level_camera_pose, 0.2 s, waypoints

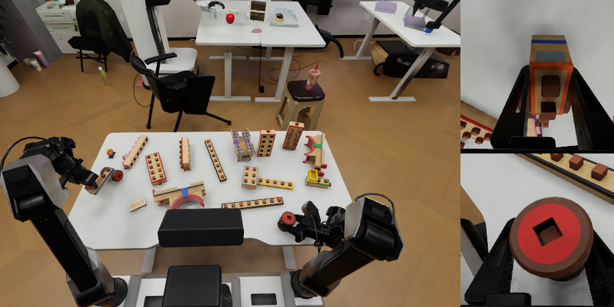R 208 753 288, -78 40 47, 60 29 75, 51. L -539 722 411, 1 100 2, -97 0 26, 31. Camera 804, 1 78 63, 100 -1 0
R552688322422540547560529575051 L365681353501600502403500526031

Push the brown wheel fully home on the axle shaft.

R552689322422541547560529575010 L365681353501600502403501526000
